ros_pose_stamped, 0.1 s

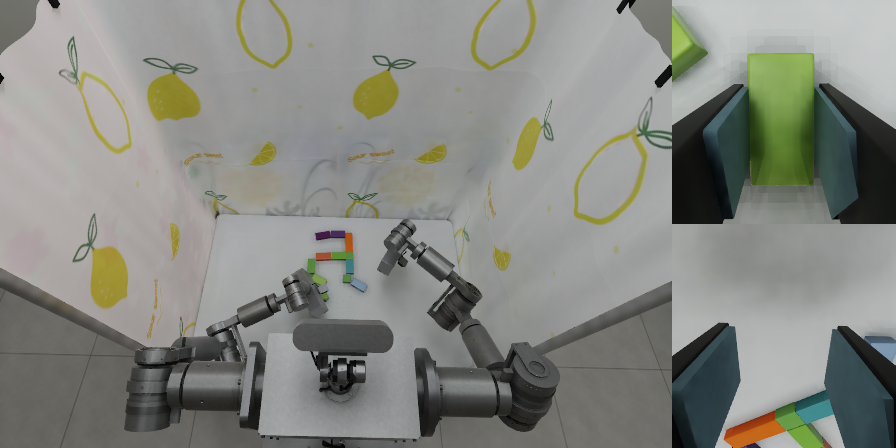R 471 -181 99, 3 6 -100, -86 51 0, 40. L 361 66 19, 15 -28 -95, -88 -48 0, 27. Camera -99 20 1360, 50 0 -87, 2 -100 2
right_pose: {position: {x: 0.4710, y: -0.1807, z: 0.0988}, orientation: {x: -0.497, y: 0.867, z: 0.018, w: 0.029}}
right_gripper: {position: 0.0395}
left_pose: {position: {x: 0.3613, y: 0.0658, z: 0.0191}, orientation: {x: 0.848, y: -0.504, z: 0.138, w: 0.082}}
left_gripper: {position: 0.0266}

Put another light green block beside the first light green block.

right_pose: {position: {x: 0.4700, y: -0.1782, z: 0.0989}, orientation: {x: -0.496, y: 0.868, z: 0.019, w: 0.029}}
right_gripper: {position: 0.0386}
left_pose: {position: {x: 0.3612, y: 0.0657, z: 0.0197}, orientation: {x: 0.849, y: -0.503, z: 0.138, w: 0.083}}
left_gripper: {position: 0.0199}
